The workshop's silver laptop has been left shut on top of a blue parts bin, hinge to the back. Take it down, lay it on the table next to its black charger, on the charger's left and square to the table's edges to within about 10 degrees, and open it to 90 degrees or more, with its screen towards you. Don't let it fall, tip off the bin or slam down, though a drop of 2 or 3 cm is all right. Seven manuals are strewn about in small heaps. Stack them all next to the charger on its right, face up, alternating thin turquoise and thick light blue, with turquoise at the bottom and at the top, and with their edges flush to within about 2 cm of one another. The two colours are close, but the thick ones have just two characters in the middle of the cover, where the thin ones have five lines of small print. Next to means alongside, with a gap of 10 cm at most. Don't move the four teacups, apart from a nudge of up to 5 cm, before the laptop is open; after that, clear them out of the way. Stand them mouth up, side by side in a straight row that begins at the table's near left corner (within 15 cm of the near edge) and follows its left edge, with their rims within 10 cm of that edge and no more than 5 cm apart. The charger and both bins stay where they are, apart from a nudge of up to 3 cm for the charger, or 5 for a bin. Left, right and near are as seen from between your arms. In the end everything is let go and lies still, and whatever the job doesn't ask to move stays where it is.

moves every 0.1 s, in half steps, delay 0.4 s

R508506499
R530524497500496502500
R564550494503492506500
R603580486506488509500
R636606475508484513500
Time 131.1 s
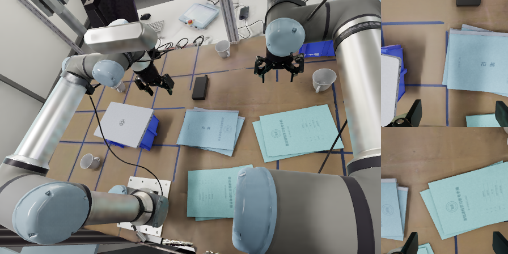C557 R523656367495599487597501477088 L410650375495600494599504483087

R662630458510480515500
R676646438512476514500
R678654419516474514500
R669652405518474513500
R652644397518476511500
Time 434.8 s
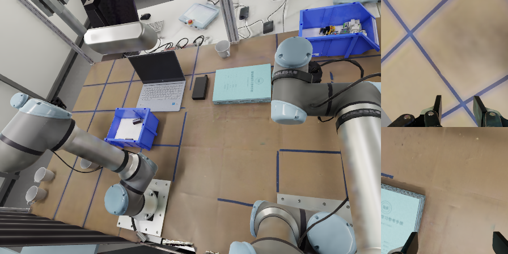C557 R524670359498598522508522403088 L242683393486598516564521426042

L801472584502570500500
L734478558502554500500
L797476550502568500500
L728480533500552500500
L786478518500566500500
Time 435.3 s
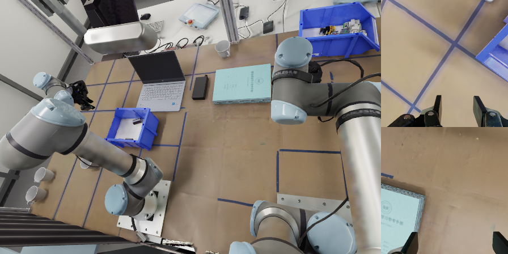C557 R524670359498598522508522403088 L280680412492598520537521410042

L718482508500552500500
L766480491500564500500
L700484487502548500500
L740482468502558500500
L759480449502562500500
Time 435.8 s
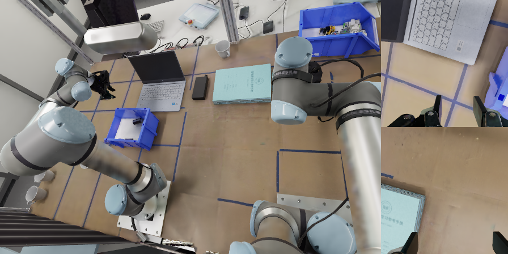C557 R524670359498598522508522403088 L319677419499598521507521403042

L710484455502552500500
L714484442502554500500
L694486435500550502500
L676486434500546502500
L639488444500536500500
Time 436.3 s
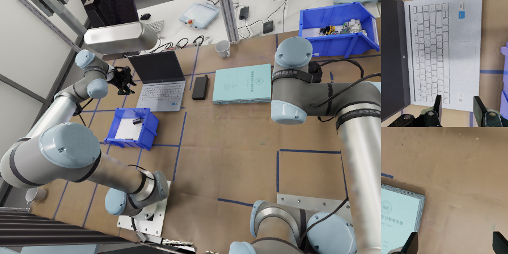C557 R524670359498598522508522403088 L355675416505598521478522405042

L593492459500524500500
L555494475500514500500
L528496487500508500500
L513496494
L508496497
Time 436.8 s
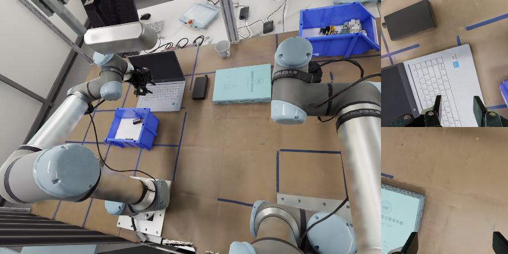C557 R524670359498598522508522403088 L383673408510598519456522413042

L504496497
L502496498
hold
hold
hold
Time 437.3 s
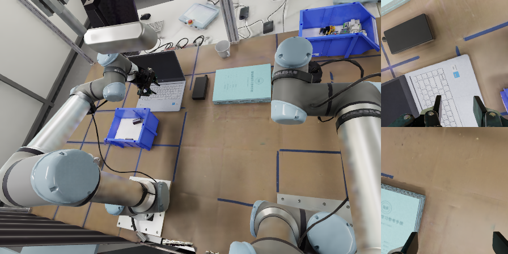C557 R524670359498598522508522403088 L388673406511598519452522415042

L501498508
L510494527502502500500
L523488557
L539482593500506500500
L559480630500510500500
L580482662500512500500
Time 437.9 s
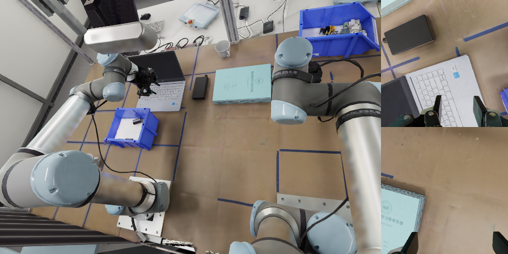C557 R524670359498598522508522403088 L388672405511598519451522415042

L602488686500514500500
L625500703500516500500
L647514712500518500500
L619518664500514500500
L635534661500514500500
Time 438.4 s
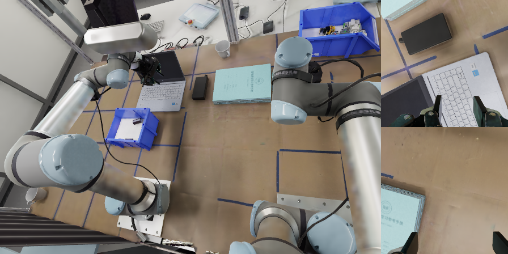C557 R524670359498598522508522403088 L395669420512597519448522418042

L648548655500516500500
L671566657500516500500
L688582651500518500500
L695596635500518500500
L690602614500518500500
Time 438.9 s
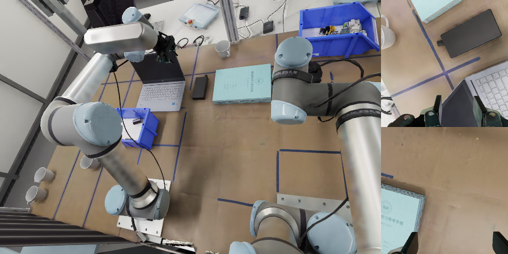C557 R524670359498598522508522403088 L414670448514597518441523422042

L678604589500516500500
L656598567500514500500
L629586547498510500500
L594566530498508500500
L559546517
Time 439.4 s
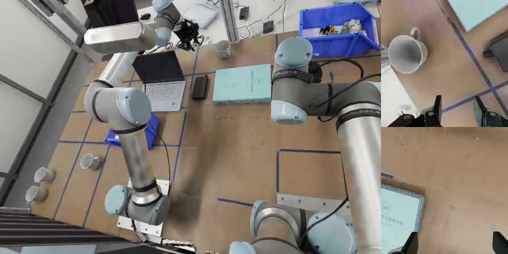C557 R524670359498598522508522403088 L441681470515597517435523428042

L534530509
L517518505
L509512503
L504508501
L502506502
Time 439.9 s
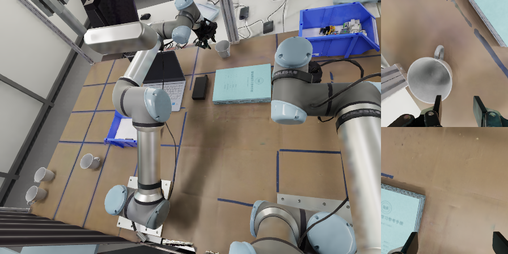C557 R524670359498598522508522403088 L459692477516597516431523432042

L500504500
hold
hold
hold
hold
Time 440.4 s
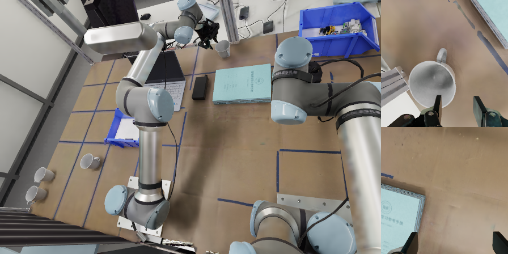C557 R524670359498598522508522403088 L461694477516597515430522432042

L498510502
L501518504
L501528506
L503538508
L503546508
L503546508
L505546507
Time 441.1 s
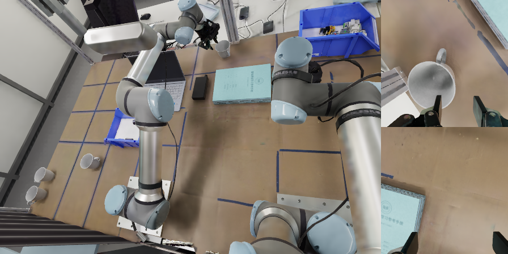C557 R524670359498598522508522403088 L461695477516597515430522432042

L503538508
L505536505
L505532505
L505530505
L505530503
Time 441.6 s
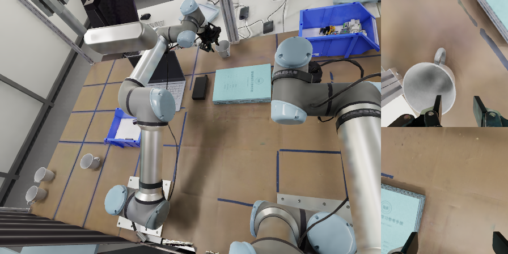C557 R524670359498598522508522403088 L461701479516597515430523432042

L505528503
L505524503
L505524503
L505522503
L505520503
